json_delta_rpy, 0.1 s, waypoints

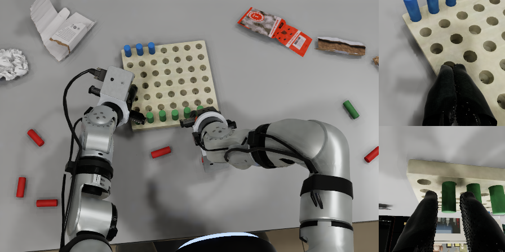R 361 -33 35, 62 9 -78, -14 99 0, 20. L 437 103 23, 71 -36 -60, -46 -89 -1, 0. Camera 7 31 963, 34 -4 -94, -11 -99 0

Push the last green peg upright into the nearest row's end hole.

{"right": {"position": {"x": 0.0, "y": 0.0, "z": 30.0}, "rotation": {"roll": 0.1, "pitch": 0.2, "yaw": 0.0}, "grip": 0.21}, "left": {"position": {"x": -3.7, "y": 2.4, "z": -6.0}, "rotation": {"roll": 0.1, "pitch": 1.1, "yaw": 0.1}}}
